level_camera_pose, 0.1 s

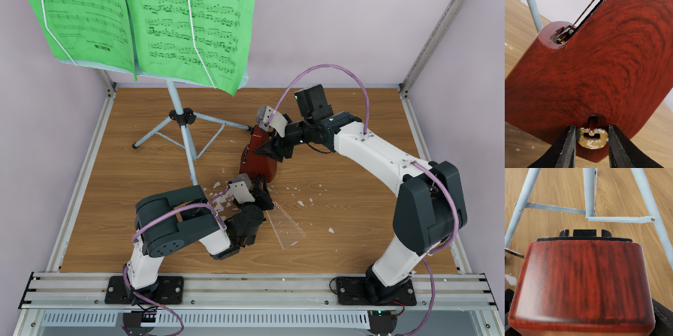R 22 655 461, -80 58 17, 22 2 97, 60. L 20 765 403, 22 12 97, 80 -59 -11, 22. Camera 847, 0 86 50, 100 0 0
R505664365420558517522502597060 L505691351522512597580441489022

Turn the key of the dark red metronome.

R505664365420558517523502597049 L505691351521512597598493479017
